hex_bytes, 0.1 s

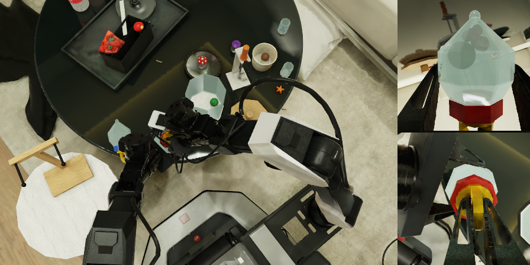R -77 850 243, -56 81 17, 31 1 95, 8. L -96 910 246, 35 66 67, -69 -31 66, 66. Camera 992, 0 96 29, 100 0 0

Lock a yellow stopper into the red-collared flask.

80080180084580A732FFF8008008008008008007CD
